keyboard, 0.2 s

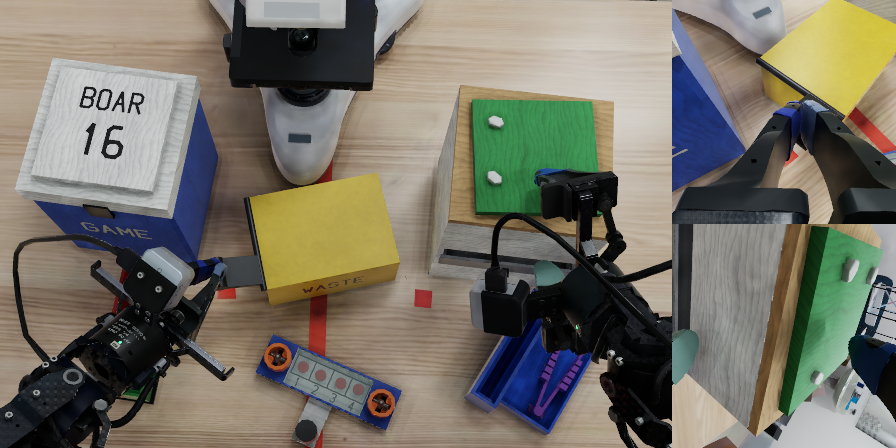R 193 729 253, -17 63 76, -14 -78 61, 99. L -117 790 229, 56 42 71, 79 0 -62, 0. Camera 903, 0 94 33, 100 0 0

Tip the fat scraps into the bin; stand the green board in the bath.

R> a1 f13 w3
